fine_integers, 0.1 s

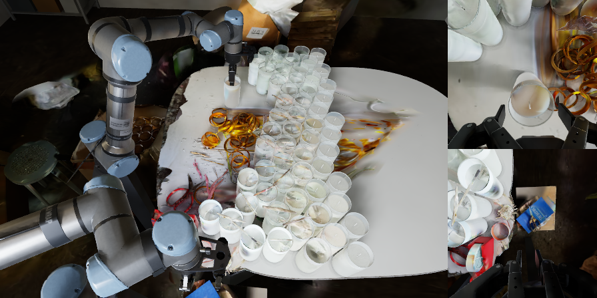R 362 -283 262, 0 0 -100, -21 -98 0, 26. L 590 568 165, 0 0 -100, -20 -98 0, 88. Camera 428 -445 1040, 7 57 -82, 99 -12 0
36202,-28350,26208,-31212,3363,-53,2633,58975,56770,16497,-31220,3233,-59,8760

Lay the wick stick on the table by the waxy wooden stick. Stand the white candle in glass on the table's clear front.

36194,-28333,26186,-31214,3345,-52,2661,58974,56773,15329,-31233,3232,-37,8727
